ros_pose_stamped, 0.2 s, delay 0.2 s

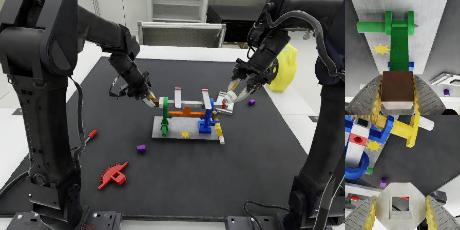R 322 -159 207, -22 46 -86, -90 -43 0, 37. L 362 105 132, -1 -55 -84, 100 0 -1, 22. Camera -155 38 522, 76 -1 -65, 2 -100 4
right_pose: {position: {x: 0.3222, y: -0.1592, z: 0.2066}, orientation: {x: -0.815, y: 0.515, z: 0.223, w: 0.144}}
right_gripper: {position: 0.0371}
left_pose: {position: {x: 0.3618, y: 0.1045, z: 0.1319}, orientation: {x: 0.677, y: 0.679, z: -0.206, w: 0.197}}
left_gripper: {position: 0.0219}

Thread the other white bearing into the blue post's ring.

right_pose: {position: {x: 0.3565, y: -0.1991, z: 0.1803}, orientation: {x: -0.721, y: 0.558, z: 0.303, w: 0.276}}
right_gripper: {position: 0.0000}
left_pose: {position: {x: 0.3618, y: 0.1045, z: 0.1317}, orientation: {x: 0.677, y: 0.679, z: -0.207, w: 0.197}}
left_gripper: {position: 0.0000}
